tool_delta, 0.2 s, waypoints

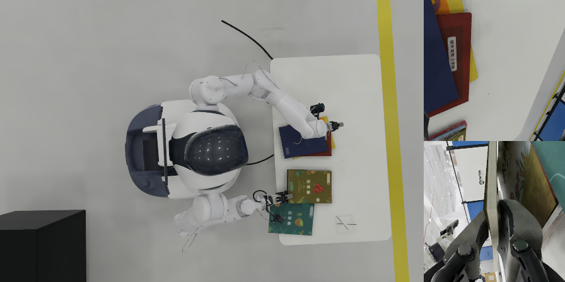R 422 1953 -202, 97 14 19, -14 99 -1, 7. L 608 1896 148, 58 81 12, 79 -59 17, 126. Camera 2010, 1 100 4, 100 -1 0

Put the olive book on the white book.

R498494502495501501514 L500500500500500500501
